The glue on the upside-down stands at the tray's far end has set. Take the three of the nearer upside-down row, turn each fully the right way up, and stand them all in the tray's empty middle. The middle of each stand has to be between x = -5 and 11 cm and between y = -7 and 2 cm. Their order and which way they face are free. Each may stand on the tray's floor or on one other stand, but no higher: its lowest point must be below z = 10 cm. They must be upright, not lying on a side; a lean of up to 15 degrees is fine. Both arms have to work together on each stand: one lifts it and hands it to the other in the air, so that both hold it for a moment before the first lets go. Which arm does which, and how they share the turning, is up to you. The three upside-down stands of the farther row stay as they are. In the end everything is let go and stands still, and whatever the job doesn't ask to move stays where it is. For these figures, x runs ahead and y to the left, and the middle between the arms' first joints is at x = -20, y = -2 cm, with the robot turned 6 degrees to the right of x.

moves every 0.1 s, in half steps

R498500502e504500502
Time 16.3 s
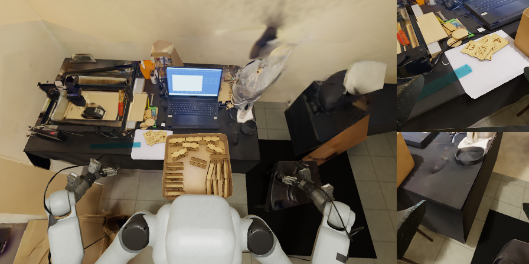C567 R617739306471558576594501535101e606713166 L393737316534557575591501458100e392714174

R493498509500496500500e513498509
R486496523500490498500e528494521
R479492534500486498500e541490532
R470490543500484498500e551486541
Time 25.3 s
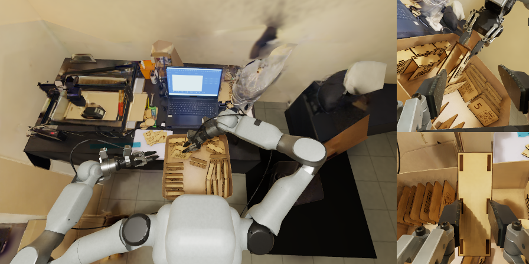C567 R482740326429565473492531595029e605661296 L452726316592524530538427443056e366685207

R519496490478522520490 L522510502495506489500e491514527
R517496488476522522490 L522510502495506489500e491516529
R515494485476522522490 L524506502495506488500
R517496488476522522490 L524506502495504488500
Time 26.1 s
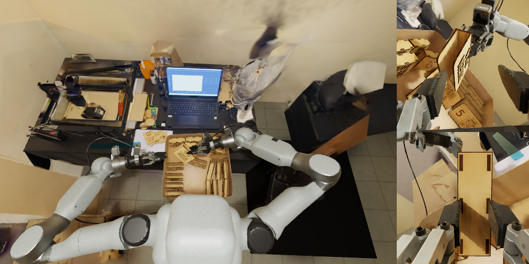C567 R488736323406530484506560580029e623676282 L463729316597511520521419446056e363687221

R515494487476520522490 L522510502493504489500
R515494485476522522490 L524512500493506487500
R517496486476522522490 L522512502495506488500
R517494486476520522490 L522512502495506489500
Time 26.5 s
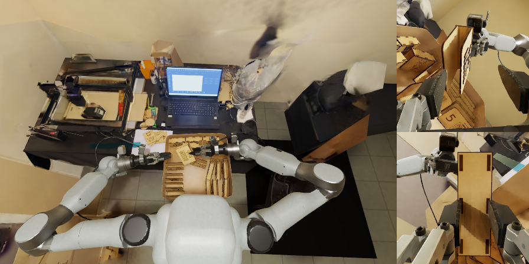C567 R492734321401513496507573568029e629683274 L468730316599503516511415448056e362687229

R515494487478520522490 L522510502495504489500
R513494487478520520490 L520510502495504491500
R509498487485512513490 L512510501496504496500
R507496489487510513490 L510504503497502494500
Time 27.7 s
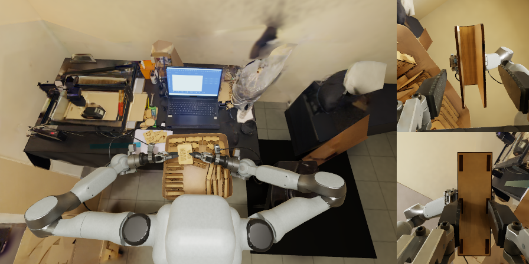C567 R491728318403491520501589546029e633688268 L478728317599492510498411454056e362688243

R486490497 L510488501502500500486
R490492497 L508490501502500500486
R494494497 L504492500500500500468
R498496498 L502496500500500500474
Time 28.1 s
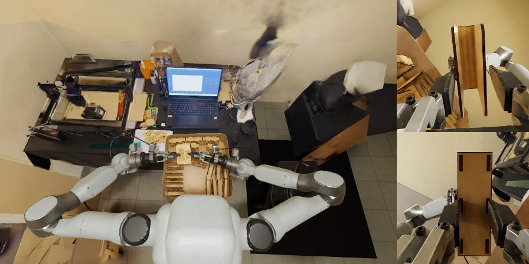C567 R489727318402491520501589546029e632688269 L480727317599493510498411454033e362688243

R498496498 L500498502502500500483
L498496500502500498492
L498496500502500498492
L500496502500500500492
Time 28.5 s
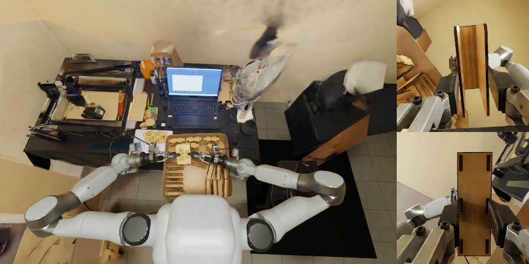C567 R489726318402490520501588547029e632688269 L480727317599493510498412453029e362688243

hold
hold
hold
hold
R500500498500500500524
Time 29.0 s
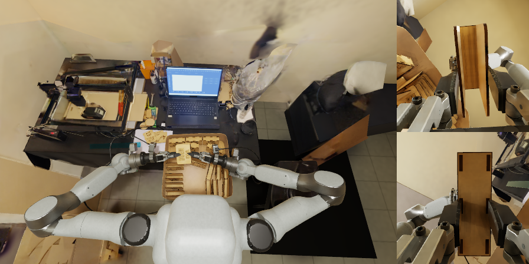C567 R489726318402490520501589547031e632688269 L480727317599493510498412453029e362688243

R502502498500500500524
R514500501500500500518 L490502495
R524500504500500500505 L481506490
R530500505 L485512485
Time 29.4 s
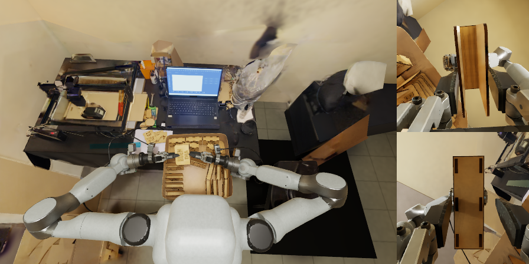C567 R492726318402490519501589546051e634688266 L478727316599492509498412453029e362688241

R530498505 L498518482
R532498505502498496500 L508518477504502504490
R530498505505496492500 L512516475505508509490
R532498507509494489500 L512516477509512513490
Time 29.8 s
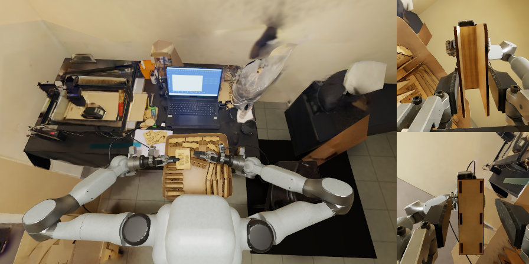C567 R498726318402494516503587548051e636686260 L480730311600497505500413450029e362688240

R532500507511492485500 L514514477514514517490
R531502513511494485500 L514510479514516517490
R529504515511494485500 L514508479514516517490
R523510516512492483500 L514510479514516519490
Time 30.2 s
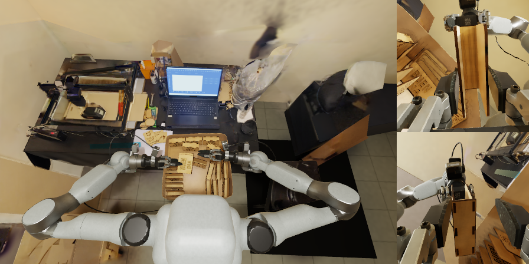C567 R503728319401505510509583555051e637684256 L482732306599510494505419442029e362688241

R518512522512492483500 L516510477514516519490
R510516523511492485500 L516510477514516517490
R502518522511490485500 L516510477512518517490
R498520520510490483500 L514512479512518519490
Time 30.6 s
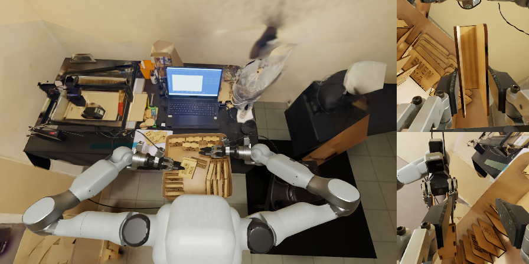C567 R504732322401516504515577562051e636681260 L485735302596524484507425434029e362688244

R498520522510490483500 L514510479514516519490
R496520522511490485500 L514510479514514519490
R496520522511492485500 L516510477512516519490e504482524
R498520520512492483500 L516510477512516517490e505480529
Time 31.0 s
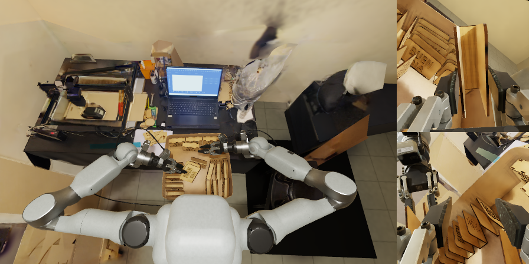C567 R504736326404527499519570569051e633679266 L488737297589539476509433426029e362686248

R498520522512490483500 L512514477512516519490
R496520522510490483500 L512514475512514519490
R496520522509492485500 L514512477512514519490
R496520522511492485500 L514510477512514519490
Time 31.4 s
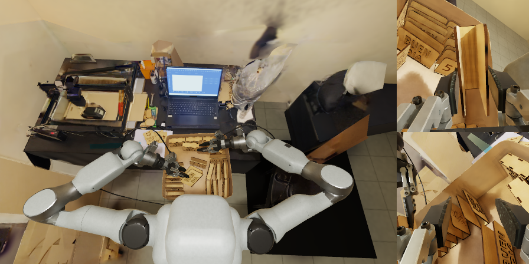C567 R503741330408539495522562575051e629675273 L491740293580553472510441420029e364683253

R498520522512490483500 L514510477512514519490
R498520522512490483500 L514512475512514519490e514448541
R496518522510492483500 L512514475510514519490
R499510512505494490500 L505508486507508513490
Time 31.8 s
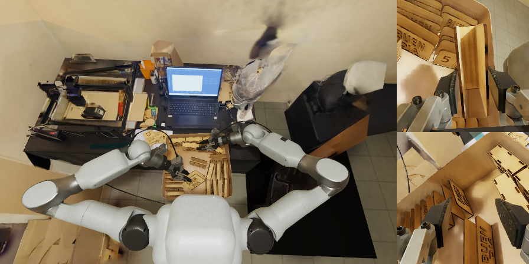C567 R502745333413549492524554580051e625672278 L494741288570564469510449415029e366675261

R499508512507494493500 L505508488507506513490e516454524
R499516516509494489500 L507512485509508515490e521444530
R497512514507494491500 L507510485507508513490
R499510512507494489500e478474520 L505508488507508513490
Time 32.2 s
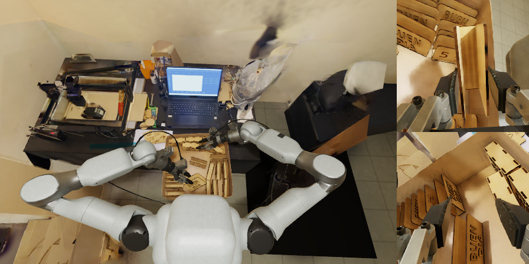C567 R502748335417556491524549584051e622670282 L495743286563572469510454412029e370666266

R499514512507492485500e474468522 L503510490510510517490
R497508510507494491500 L503506492507506513490e528440519
R501508510507494491500 L501506492507506513490
R501510508509492485500 L501508494510508517490
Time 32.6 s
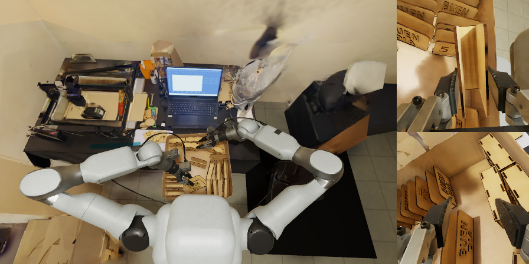C567 R502750337423563490524542588051e618666285 L496744284554579470510459409029e376655271

R499506508510492483500 L503508492512510519490e554420523
R499506508510492483500 L503506492514510519490e560412520
R499508510510490483500e466458517 L501508494514510519490
R499508510509490485500e462456517 L501506494512510517490
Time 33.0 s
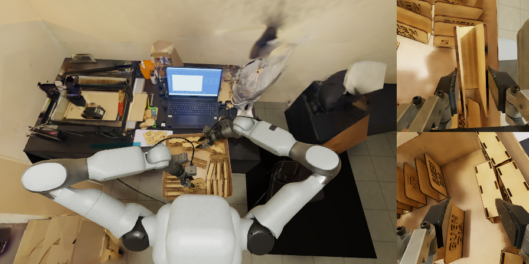C567 R501752338432573490522533592051e613660288 L497745282541588475508469405029e387640275

R501504508507494491500 L500504496509506511490e552436499
R501504506507496491500 L502504496509506511490e561426492
R501508506509494489500 L498508498509506515490
R498506504507492491500 L500506500509504511490
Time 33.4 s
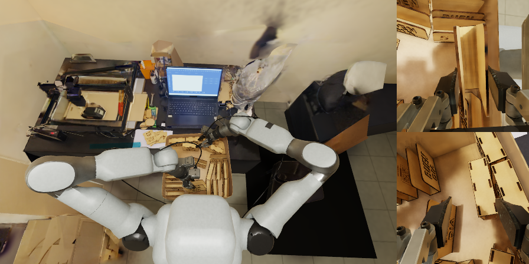C567 R502753340438578492520526594051e609655290 L498746281532592478507475403029e399628275

R500506504507492489500e465462511 L500504498511506513490e568436482
R501506506507492485500e457452510 L500504496513508515490e591420472
R501504506510492483500 L496504502516508518490
R501504506512492483500 L498504502514508517490
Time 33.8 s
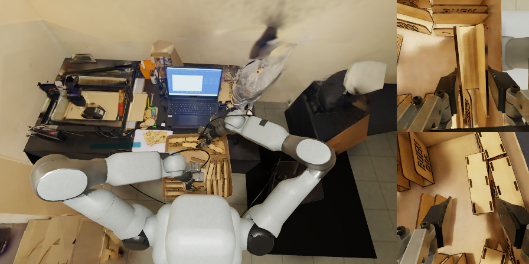C567 R501754341447584493517519597051e602648292 L498746280522596485504484401029e413616270

R502504504512490483500 L500502500514510517490e592442460
R500502502510490483500e451456504 L502502500514508517490e603438445
R500502502510490483500e445452503 L497502506516508518490
R502502504512490483500 L501500506517510516490
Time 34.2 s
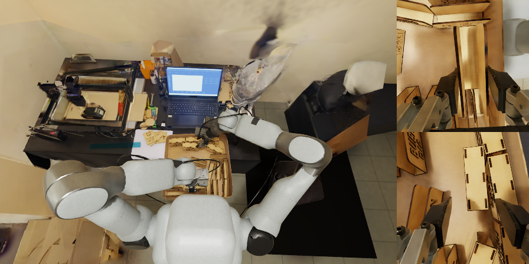C567 R501755341458590497512509599051e593640293 L498747279509599493499493400029e430607263

R502504504510490483500 L502500502515508513490e564474458
R502506502510490483500 L504500502511506509490e558478457
R500504504509492487500e450464497 L504500502508504505490
R500502502507494489500e452464496 L504502500
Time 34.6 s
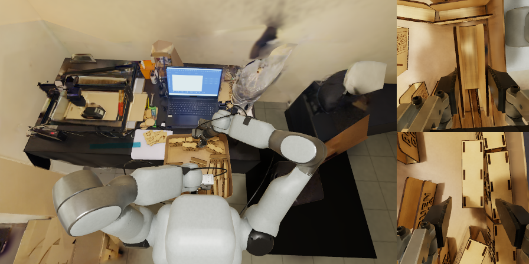C567 R501756342467595500506502600051e586635293 L499747278503600499496499400029e439604257

R504502502503496492500
hold
hold
hold
